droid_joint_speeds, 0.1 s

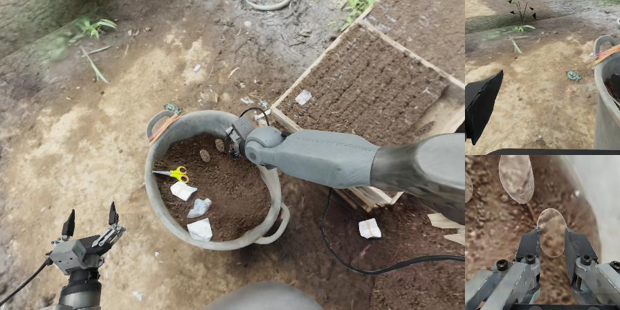R joints 18 57 -88 66 113 -25 17, 637 -205 224, 41 11 -91, 26 -97 0, 19. L joints 73 -81 -33 -115 -7 24 8, 544 214 443, 96 -14 -25, -15 -99 -2, 92. Camera 349 -78 992, 33 -14 -94, -38 -93 0

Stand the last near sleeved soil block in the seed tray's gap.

[0.22, -0.16, 0.05, 0.28, 0.08, -0.13, 0.14, 1.00, 0.00, 0.00, 0.00, 0.00, 0.00, 0.00, 0.00, 0.00]
